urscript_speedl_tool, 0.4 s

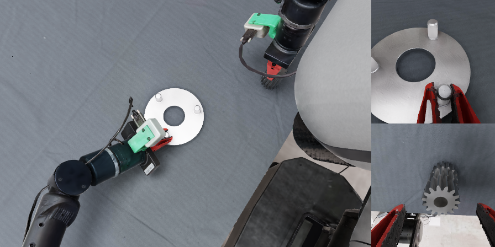R 201 606 295, 4 99 -12, 56 8 83, 67. L -45 685 156, 69 55 47, 56 1 -83, 14. Camera 708, 0 96 26, 100 0 0

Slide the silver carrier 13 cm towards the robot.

speedl(in_tool([0.003, 0.004, -0.012, 0.10, 0.17, -0.33]), a=5) # right
rq_move(79) # right
speedl(in_tool([0.013, 0.043, 0.021, 0.21, -0.01, -0.15]), a=5) # left
rq_move(255) # left
